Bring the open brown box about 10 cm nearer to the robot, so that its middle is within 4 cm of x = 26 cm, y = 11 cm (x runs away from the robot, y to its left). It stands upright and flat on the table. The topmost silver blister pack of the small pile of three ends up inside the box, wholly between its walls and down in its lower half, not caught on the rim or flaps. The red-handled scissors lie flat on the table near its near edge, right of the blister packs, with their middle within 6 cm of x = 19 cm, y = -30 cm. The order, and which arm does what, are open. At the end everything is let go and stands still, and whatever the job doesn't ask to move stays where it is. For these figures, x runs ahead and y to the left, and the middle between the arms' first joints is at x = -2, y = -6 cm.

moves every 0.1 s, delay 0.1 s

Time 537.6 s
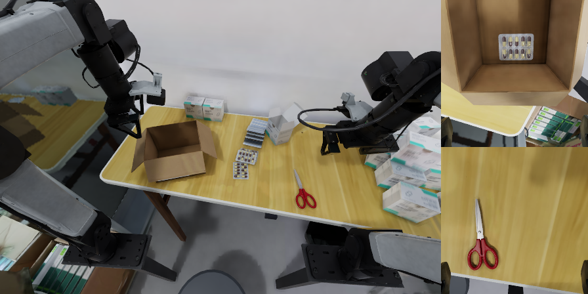C550 R579594328499597522600501499097 L444584348509600503521501402097

done
